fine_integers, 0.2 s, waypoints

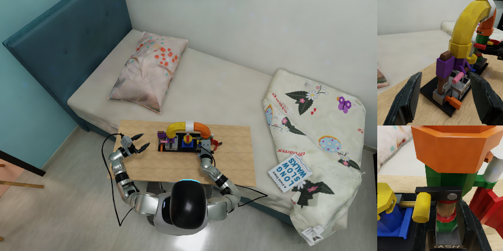R 382 -94 182, 97 4 -24, 5 -100 2, 23. L 329 221 264, 67 -74 0, -74 -67 0, 60. Camera -105 -14 1226, 48 1 -87, 6 -100 2
38194,-9374,18164,-24642,-731,-19254,2261,32893,22089,26378,17283,-7671,17244,6047

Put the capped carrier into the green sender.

38389,-9511,17793,-24632,-589,-19222,0,32904,22085,26380,17270,-7664,17256,5974
